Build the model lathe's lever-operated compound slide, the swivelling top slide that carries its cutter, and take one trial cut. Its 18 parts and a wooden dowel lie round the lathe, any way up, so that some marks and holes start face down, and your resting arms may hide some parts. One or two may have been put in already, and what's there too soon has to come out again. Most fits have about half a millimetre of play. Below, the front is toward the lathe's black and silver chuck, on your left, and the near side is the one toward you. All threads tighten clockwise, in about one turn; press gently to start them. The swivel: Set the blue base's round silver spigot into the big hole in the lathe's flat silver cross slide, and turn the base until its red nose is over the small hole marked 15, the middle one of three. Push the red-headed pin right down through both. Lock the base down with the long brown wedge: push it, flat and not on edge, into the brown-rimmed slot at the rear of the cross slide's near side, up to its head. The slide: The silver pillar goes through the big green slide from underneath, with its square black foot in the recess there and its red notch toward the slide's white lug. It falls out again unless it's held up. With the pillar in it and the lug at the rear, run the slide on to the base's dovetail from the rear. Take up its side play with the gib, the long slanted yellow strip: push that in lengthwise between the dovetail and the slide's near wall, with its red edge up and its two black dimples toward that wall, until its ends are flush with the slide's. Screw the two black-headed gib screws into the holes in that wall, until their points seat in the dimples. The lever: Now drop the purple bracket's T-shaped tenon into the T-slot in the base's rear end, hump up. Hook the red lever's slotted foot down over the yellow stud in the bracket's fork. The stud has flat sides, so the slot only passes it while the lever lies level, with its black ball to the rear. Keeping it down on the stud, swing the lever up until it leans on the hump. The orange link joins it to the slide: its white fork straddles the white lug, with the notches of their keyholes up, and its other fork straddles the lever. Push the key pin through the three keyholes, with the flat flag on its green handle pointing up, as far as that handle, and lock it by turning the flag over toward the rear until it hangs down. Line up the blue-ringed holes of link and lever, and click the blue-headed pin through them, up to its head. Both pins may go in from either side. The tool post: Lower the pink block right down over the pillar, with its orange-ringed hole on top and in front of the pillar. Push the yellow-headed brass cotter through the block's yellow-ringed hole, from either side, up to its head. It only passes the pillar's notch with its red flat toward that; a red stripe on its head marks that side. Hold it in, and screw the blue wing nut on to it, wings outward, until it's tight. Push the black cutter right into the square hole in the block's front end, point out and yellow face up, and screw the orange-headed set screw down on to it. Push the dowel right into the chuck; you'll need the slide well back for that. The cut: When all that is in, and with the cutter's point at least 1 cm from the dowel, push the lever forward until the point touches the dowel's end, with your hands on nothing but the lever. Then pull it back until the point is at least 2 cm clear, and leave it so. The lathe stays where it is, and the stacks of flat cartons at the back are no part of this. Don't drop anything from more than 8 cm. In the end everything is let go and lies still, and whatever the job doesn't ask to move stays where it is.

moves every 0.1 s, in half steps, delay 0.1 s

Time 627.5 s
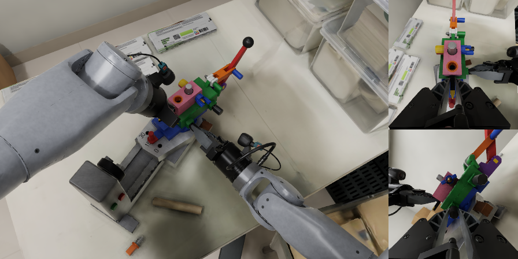C563 R495675344431500572541583539018e589651242 L482666348531590531570501428010e430580263

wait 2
R502500501500500500514
R502500501500500500513
R500500500500500500510
hold
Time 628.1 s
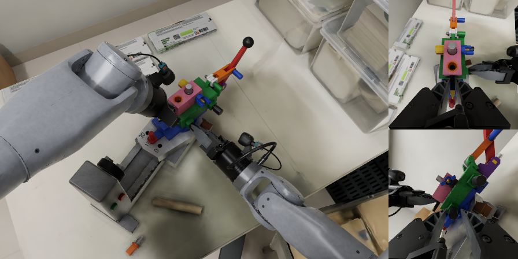C563 R495675344431500573541583538029e589651242 L482666348531590531570501428010e430580263

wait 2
R506500489510500491500
R512500483519500481500
R512500479520498479500
R508500482515498482500
